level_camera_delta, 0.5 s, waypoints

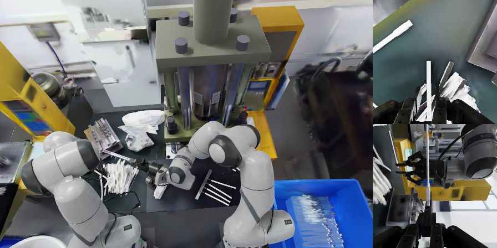R -318 1136 481, -93 2 36, -2 -100 2, 16. L -564 1267 480, 6 100 -3, 53 -1 85, 26. Camera 1327, -2 85 53, 100 2 0

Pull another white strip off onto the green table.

R500500500500500500484 L491509506500497503501
